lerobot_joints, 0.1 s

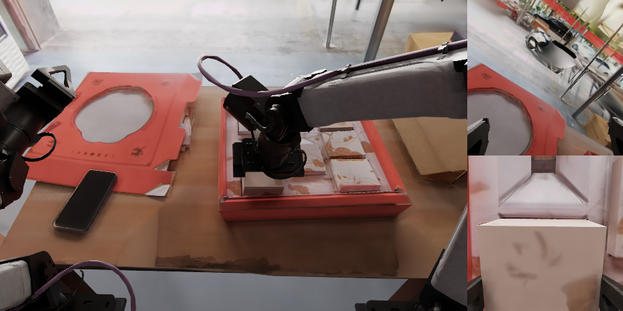R joints 49 100 67 -39 11 44, 272 -47 82, 34 10 -94, 8 -99 -8, 81. L joints 15 53 19 34 15 -35, 334 357 255, 100 0 -1, 1 -81 58, 89. Camera -152 -14 579, 69 4 -73, 3 -100 -3
{"right_j1.pos": 49.0, "right_j2.pos": 100.5, "right_j3.pos": 67.2, "right_j4.pos": -39.4, "right_j5.pos": 10.7, "right_j6.pos": 43.5, "right_grip.pos": 91, "left_j1.pos": 15.4, "left_j2.pos": 53.1, "left_j3.pos": 19.0, "left_j4.pos": 33.6, "left_j5.pos": 14.9, "left_j6.pos": -35.3, "left_grip.pos": 99}

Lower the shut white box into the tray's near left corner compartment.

{"right_j1.pos": 48.9, "right_j2.pos": 103.6, "right_j3.pos": 72.6, "right_j4.pos": -45.8, "right_j5.pos": 10.7, "right_j6.pos": 43.5, "right_grip.pos": 84, "left_j1.pos": 15.4, "left_j2.pos": 53.1, "left_j3.pos": 19.0, "left_j4.pos": 33.6, "left_j5.pos": 14.9, "left_j6.pos": -35.3, "left_grip.pos": 100}
